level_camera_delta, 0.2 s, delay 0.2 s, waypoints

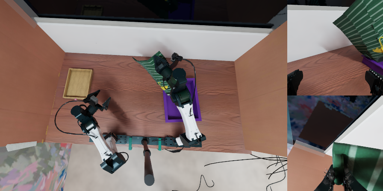R 64 634 372, -51 6 86, 43 88 19, 11. L -255 834 224, 57 10 82, 82 -5 -56, 81. Camera 1164, 0 97 26, 100 0 0

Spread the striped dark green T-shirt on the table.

R500468488508501505489 L502489498502503502499
